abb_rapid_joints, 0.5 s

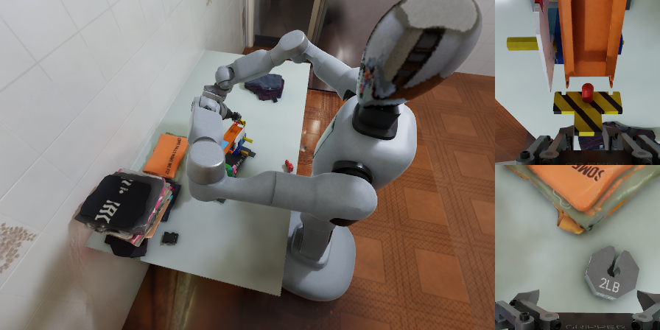R joints 25 58 -95 55 72 -26 -35, 686 -232 104, 30 31 -90, 80 -60 6, 99. L joints -31 -72 82 -78 105 -20 -38, 485 -201 265, -9 -70 -71, 99 -13 0, 30. Camera 134 540 1041, 21 -53 -82, -93 -38 0
T_ROB_R: MoveAbsJ [25.2,57.9,-95.4,54.9,72.1,-26.1,-35.4], vmax, fine, tool0;
T_ROB_R: g_MoveTo 98.7;
T_ROB_L: MoveAbsJ [-30.7,-72.4,81.9,-78.0,104.6,-20.0,-38.1], vmax, fine, tool0;
T_ROB_L: g_MoveTo 29.5;

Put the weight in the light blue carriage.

T_ROB_R: MoveAbsJ [20.2,57.8,-92.4,50.9,77.5,-26.6,-30.3], vmax, fine, tool0;
T_ROB_R: g_MoveTo 99.8;
T_ROB_L: MoveAbsJ [-28.7,-72.4,80.7,-77.1,106.1,-19.9,-38.4], vmax, fine, tool0;
T_ROB_L: g_MoveTo 0.0;
